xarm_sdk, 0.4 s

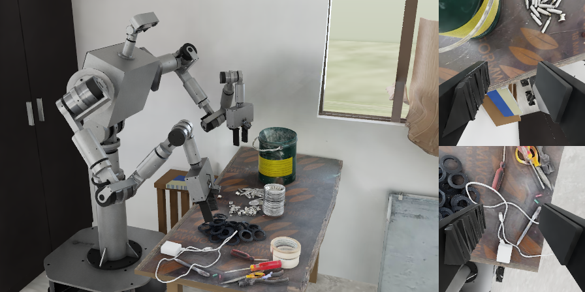R 459 -371 189, 25 9 -96, 15 -99 -5, 59. L 346 307 192, 3 0 -100, -34 -94 -1, 52. Camera 959 -1682 928, -32 88 -34, 94 34 0
right.set_servo_cartesian([458.5, -370.7, 188.9, -176.8, -15.0, 7.7])
right.set_gripper_position(696)
left.set_servo_cartesian([345.7, 307.2, 192.4, -179.6, -1.7, -20.2])
left.set_gripper_position(608)

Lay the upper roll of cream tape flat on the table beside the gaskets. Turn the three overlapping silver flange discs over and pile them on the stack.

right.set_servo_cartesian([549.0, -299.4, 162.5, -175.9, -26.3, 14.9])
right.set_gripper_position(568)
left.set_servo_cartesian([382.2, 199.1, 154.7, -177.8, -1.8, -38.9])
left.set_gripper_position(585)
